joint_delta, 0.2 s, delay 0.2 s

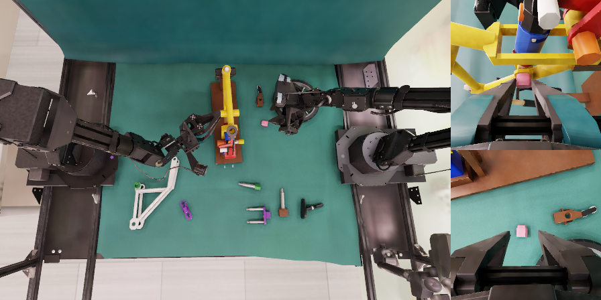R joints -29 -6 51 38 17 -52, 130 -143 80, 9 54 -84, 98 -17 0, 36. L joints -6 14 49 -43 -71 111, 94 34 165, 58 -82 2, 5 2 -100, 19. Camera -150 25 793, 22 -2 -97, 0 -100 2

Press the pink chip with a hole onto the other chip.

R492516505489524509499 L500500500500500500481
